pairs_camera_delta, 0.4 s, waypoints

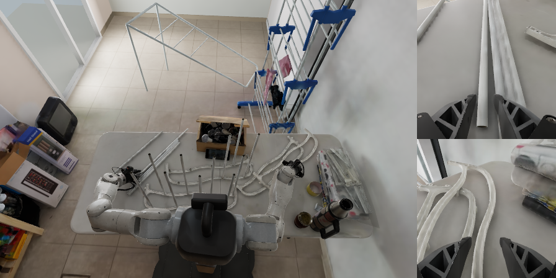R 573 173 1467, 59 -18 79, 70 59 -39, 36. L -449 222 1478, 47 -11 88, 78 52 -35, 21. Camera 1379, 1 -56 -83

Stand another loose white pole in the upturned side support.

R: position x=+0 y=+0 z=+0 rotation rx=+0.0 ry=+0.1 rz=+0.1 grip=+1 | L: position x=-3 y=+1 z=+0 rotation rx=+4.1 ry=+2.2 rz=-2.1 grip=+1
